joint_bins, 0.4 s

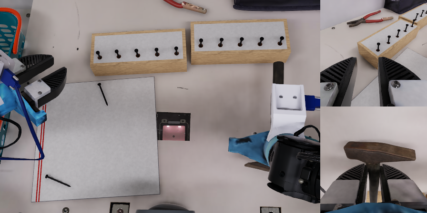R joints 57 76 -36 -30 53 80, 194 -156 57, 40 -12 -91, 9 99 -9, 20. L joints 37 89 -27 94 -64 -37, 318 259 102, 70 -59 -39, -65 -76 0, 29. Camera 1 -1 708, 37 8 -93, 4 -100 -7

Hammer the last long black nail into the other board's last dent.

128 147 129 126 121 130 0 128 128 128 128 128 128 79
